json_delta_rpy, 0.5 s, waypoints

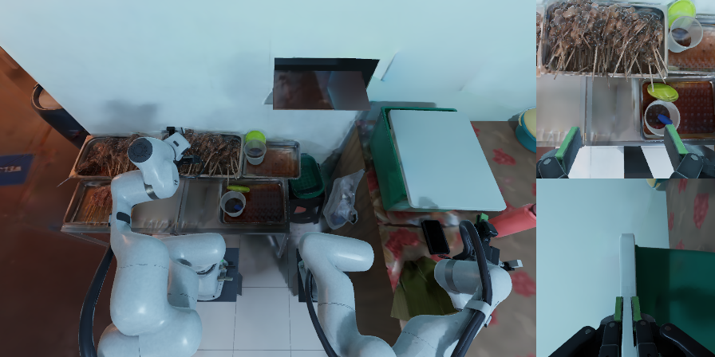R 112 -802 264, 88 -47 1, 0 -1 -100, 13. L 344 315 272, 44 -1 -90, 2 -100 2, 91. Camera -172 -19 1125, 46 0 -89, 0 -100 0

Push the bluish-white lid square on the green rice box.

{"right": {"position": {"x": 1.3, "y": -22.8, "z": -3.3}, "rotation": {"roll": 0.5, "pitch": 0.5, "yaw": 0.9}, "grip": 0.00}}
